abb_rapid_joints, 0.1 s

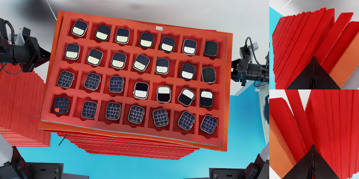R joints -21 153 81 -35 -71 -11, 381 -283 -96, 24 92 -32, -20 -28 -94, 0. L joints 15 126 64 -19 43 -24, 389 296 -46, 29 -63 -72, 47 -56 68, 0. Camera -2 0 850, 30 1 -95, 3 -100 0
T_ROB_R: MoveAbsJ [-20.8,152.8,80.5,-34.9,-70.5,-11.1], vmax, fine, tool0;
T_ROB_R: g_MoveTo 0.0;
T_ROB_L: MoveAbsJ [15.2,125.8,63.7,-19.2,43.4,-23.6], vmax, fine, tool0;
T_ROB_L: g_MoveTo 0.0;

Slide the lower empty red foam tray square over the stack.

T_ROB_R: MoveAbsJ [-19.9,152.8,80.7,-37.8,-73.9,-11.2], vmax, fine, tool0;
T_ROB_L: MoveAbsJ [13.0,126.0,63.9,-18.3,47.9,-23.4], vmax, fine, tool0;
